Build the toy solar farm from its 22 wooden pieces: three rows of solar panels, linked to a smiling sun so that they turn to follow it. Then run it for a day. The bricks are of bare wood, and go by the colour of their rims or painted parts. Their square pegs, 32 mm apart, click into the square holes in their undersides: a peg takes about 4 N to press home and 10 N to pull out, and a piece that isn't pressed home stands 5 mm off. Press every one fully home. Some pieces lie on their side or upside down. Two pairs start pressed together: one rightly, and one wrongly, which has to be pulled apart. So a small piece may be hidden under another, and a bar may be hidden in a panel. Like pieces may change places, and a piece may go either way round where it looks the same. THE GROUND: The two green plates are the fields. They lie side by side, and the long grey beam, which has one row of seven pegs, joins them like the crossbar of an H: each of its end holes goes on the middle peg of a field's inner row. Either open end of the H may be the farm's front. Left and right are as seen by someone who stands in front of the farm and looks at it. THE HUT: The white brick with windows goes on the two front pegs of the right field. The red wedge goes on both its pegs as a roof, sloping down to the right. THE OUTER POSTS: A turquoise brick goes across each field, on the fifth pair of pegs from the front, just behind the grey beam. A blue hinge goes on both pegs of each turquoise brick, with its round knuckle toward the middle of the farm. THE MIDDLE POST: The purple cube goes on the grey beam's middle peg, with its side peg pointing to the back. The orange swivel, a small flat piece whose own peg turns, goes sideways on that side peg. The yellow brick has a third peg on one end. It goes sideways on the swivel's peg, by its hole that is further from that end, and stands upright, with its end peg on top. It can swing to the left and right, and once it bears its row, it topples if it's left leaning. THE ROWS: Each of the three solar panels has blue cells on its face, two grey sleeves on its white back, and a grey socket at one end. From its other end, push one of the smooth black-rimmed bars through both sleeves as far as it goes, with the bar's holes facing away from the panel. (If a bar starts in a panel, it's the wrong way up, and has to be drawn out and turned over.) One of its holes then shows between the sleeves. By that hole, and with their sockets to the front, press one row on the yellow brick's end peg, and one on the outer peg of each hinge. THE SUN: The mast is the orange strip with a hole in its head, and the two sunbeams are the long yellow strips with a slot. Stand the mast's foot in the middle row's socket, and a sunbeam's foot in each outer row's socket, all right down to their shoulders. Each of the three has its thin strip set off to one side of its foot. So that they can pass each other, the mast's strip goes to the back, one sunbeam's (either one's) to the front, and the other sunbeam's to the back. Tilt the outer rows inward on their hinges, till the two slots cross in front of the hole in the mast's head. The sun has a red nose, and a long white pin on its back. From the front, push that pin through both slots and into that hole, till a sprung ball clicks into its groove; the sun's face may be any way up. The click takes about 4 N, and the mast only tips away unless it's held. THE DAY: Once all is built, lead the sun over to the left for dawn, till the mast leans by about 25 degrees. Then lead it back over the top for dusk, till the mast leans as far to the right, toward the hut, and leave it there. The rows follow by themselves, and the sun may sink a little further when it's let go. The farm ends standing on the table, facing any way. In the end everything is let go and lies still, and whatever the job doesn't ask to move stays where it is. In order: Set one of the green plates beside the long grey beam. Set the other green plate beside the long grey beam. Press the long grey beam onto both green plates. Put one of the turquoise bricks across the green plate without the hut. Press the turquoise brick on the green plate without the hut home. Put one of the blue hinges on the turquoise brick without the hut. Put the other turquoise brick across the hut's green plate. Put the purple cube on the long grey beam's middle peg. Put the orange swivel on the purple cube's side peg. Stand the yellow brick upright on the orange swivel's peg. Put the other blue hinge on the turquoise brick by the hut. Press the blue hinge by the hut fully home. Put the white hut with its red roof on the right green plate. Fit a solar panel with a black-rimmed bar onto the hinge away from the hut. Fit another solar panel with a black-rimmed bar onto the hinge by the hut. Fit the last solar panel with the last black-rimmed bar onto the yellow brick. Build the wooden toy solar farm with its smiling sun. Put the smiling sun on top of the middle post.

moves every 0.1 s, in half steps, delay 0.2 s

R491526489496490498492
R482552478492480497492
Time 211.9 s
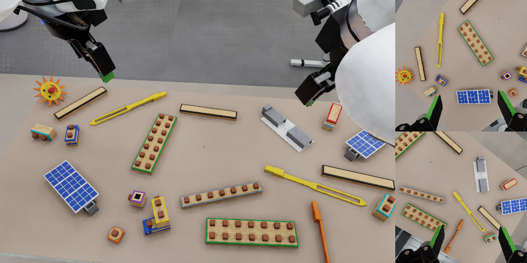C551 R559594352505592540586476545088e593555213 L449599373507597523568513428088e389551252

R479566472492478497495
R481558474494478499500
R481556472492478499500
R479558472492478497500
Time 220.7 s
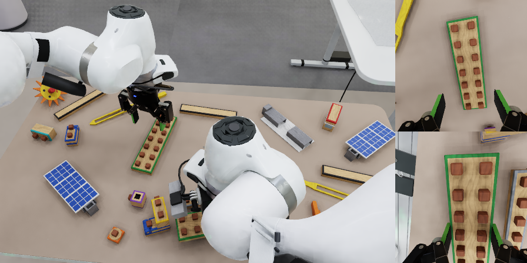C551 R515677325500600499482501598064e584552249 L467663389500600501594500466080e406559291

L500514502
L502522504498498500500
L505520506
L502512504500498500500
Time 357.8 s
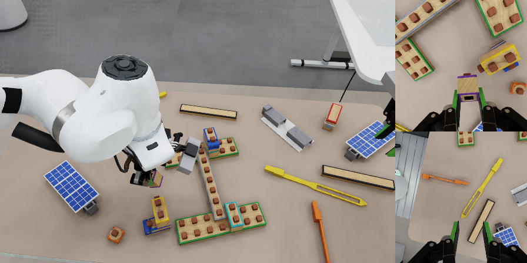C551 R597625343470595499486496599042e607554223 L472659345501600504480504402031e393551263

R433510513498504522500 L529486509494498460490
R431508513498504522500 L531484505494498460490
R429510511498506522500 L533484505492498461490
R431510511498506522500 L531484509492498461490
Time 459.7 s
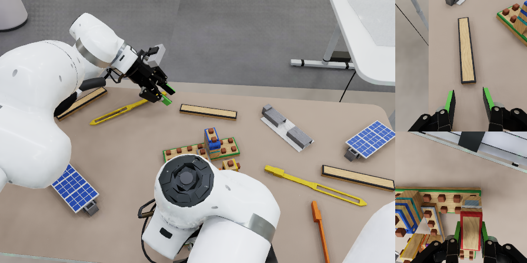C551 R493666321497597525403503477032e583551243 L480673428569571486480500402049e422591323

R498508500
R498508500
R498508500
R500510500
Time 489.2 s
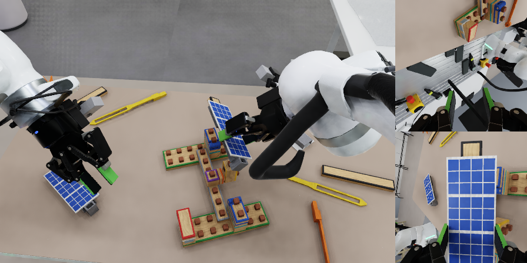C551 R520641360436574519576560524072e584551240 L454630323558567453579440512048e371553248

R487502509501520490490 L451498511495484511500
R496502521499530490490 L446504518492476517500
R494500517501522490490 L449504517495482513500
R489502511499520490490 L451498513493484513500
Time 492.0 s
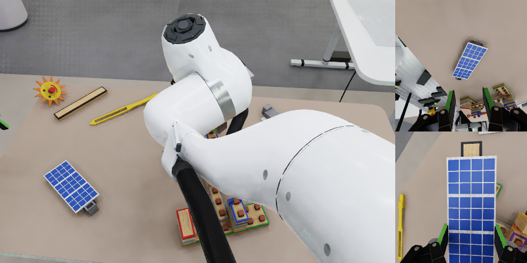C551 R508646380516594529557515419072e549566255 L386635359544589491523499597048e378552250

R488514505490528497490 L479526552497472508500
R495508509492522497490 L480526544497478506500
R491510513492520499490 L490528543497480506500
R490514505490526499490 L493526551497472506500
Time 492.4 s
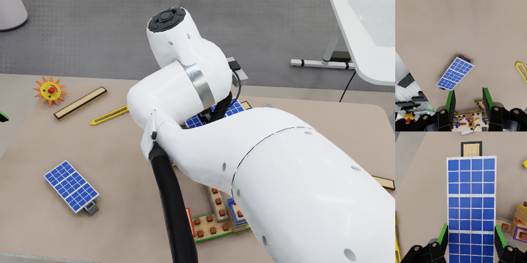C551 R507650382523595519542508410072e542573261 L381640369540592497505502600048e380551257

R495512507490522499490 L495526545499478506500
R491522511496514498490 L500532544497480506500
R492532503496510500490 L501530552497472506500
R494528501496508500490 L501528546497478506500
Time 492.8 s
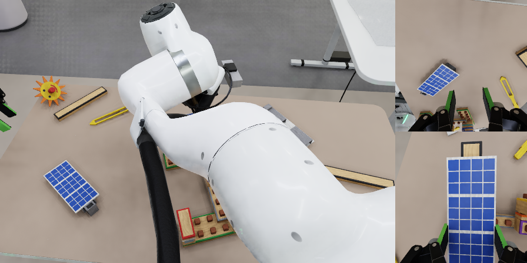C551 R506653384527596509528501404072e538581269 L381645379536593501487503599048e382551266

R497512506 L503532546498478504500
R496496502e496504496 L499530550498472504500
R496494498 L500530544500478504500
L505534546499478506500
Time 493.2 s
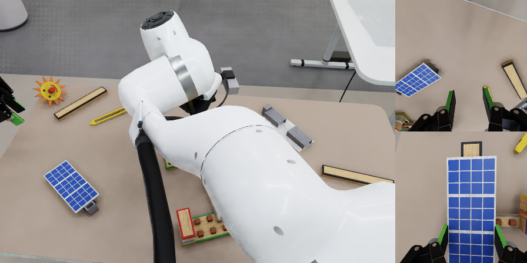C551 R506658384528596506523499403072e536584271 L381651390531595507468504595048e385552274

L501532552499472506500
R498496502 L500530544498478504500
R498496502 L503532548500478504500
L501528546500474504500
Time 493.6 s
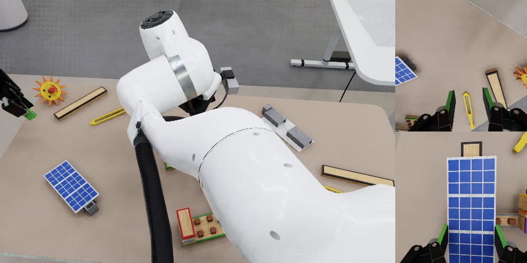C551 R506658384527596506523499403072e536584271 L382658400526596511451503587048e387554282

L500530544500478504500
L500520524500490502500
L498514516500492500500
L497516514500492500500
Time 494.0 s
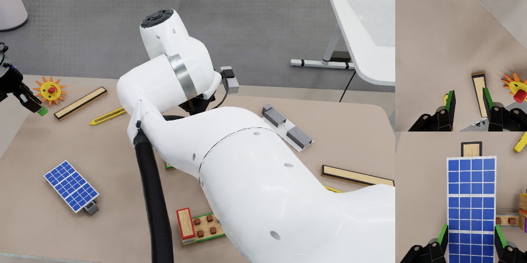C551 R505658384527596506523499403072e536584271 L383664409522596516437501578048e391556290

L500522518500492502500
L502520516500494502500
L501512510500496500500
L495510511500496500500
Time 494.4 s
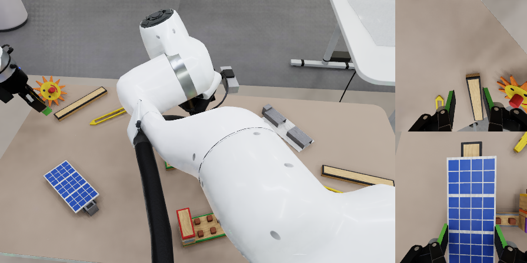C551 R505657384527596506523499403072e536584271 L384668413520596517433501574048e392558294

L495512511500496502500
L497512510500496502500
L501512508
L499508506500498500500
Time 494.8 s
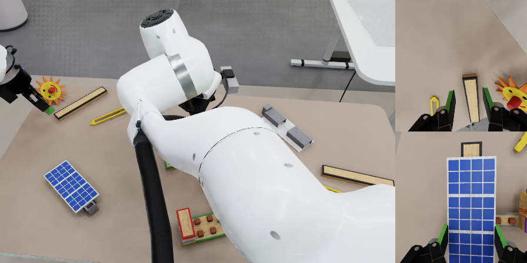C551 R505657384527596506523499403072e536584271 L384670415519596518430500572048e393559296

L496502502
L496500498
L496500498
L496500498
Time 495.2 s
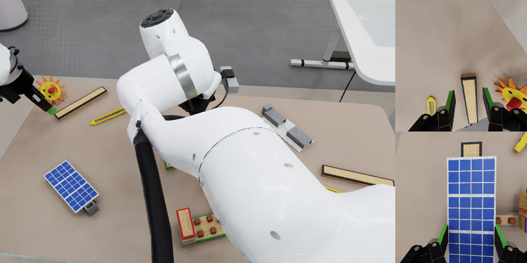C551 R505657384527596506523499403072e536584271 L384671416519596519429500571048e393560297

L496500498
L496500498
hold
hold
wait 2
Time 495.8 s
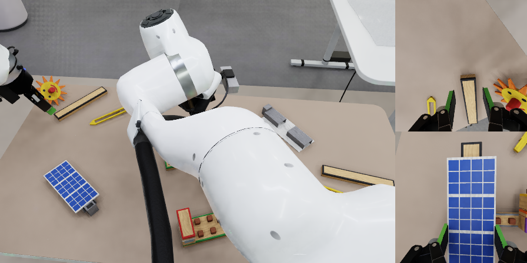C551 R505658384527596506523499403072e535584271 L384671416519596519429500571048e393560297

R500508500502500498490
R500514502504500496490
R500516502503500494490
R500514502
R500508502
R500506504
R500508504
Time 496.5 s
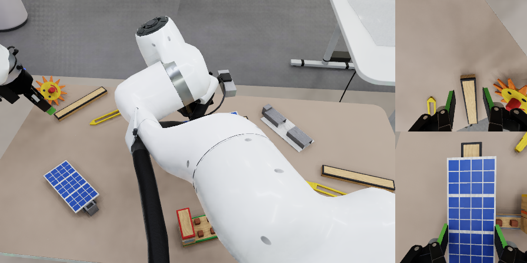C551 R505660384530595507523500403072e534585270 L384671416519596519429500571048e393560297

R500510504
R500510502
R500508500
R500506500
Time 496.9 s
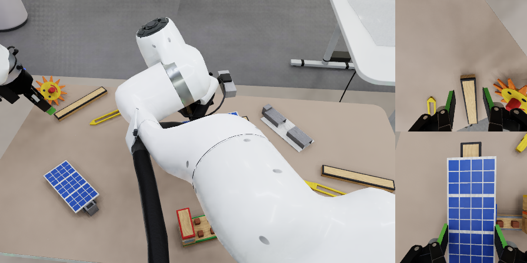C551 R505661384530595507523500403072e534586270 L384671416519596519429500571048e393560297

R498504500
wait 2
R500506500
R500510500
R500512500
R500512500
